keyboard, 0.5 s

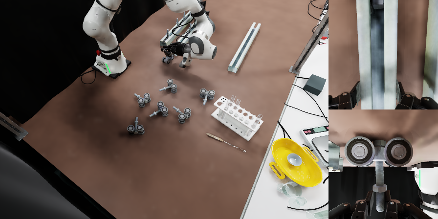R -56 781 1044, -82 25 51, -53 0 -85, 21. L 214 842 1427, 0 100 1, -85 0 53, 57. Camera 870, -5 81 58, 100 7 0

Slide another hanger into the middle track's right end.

R> d20 f1 s12 k17 l27 z3 L> x27
